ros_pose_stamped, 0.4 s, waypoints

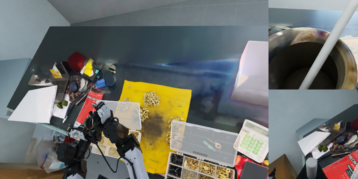R 341 327 279, 20 98 6, 84 -14 -52, 5. L 301 361 176, 96 1 -26, 1 -100 1, 71. Camera 322 -140 875, 25 43 -87, 30 -89 -35
right_pose: {position: {x: 0.3408, y: 0.3267, z: 0.2791}, orientation: {x: -0.629, y: -0.275, z: -0.417, w: 0.596}}
right_gripper: {position: 0.0054}
left_pose: {position: {x: 0.3008, y: 0.3608, z: 0.1756}, orientation: {x: 0.794, y: 0.008, z: 0.607, w: 0.003}}
left_gripper: {position: 0.0710}

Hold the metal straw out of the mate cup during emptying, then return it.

right_pose: {position: {x: 0.3412, y: 0.3271, z: 0.2773}, orientation: {x: -0.630, y: -0.274, z: -0.417, w: 0.595}}
right_gripper: {position: 0.0000}
left_pose: {position: {x: 0.3009, y: 0.3605, z: 0.1757}, orientation: {x: 0.794, y: 0.008, z: 0.607, w: 0.003}}
left_gripper: {position: 0.0299}
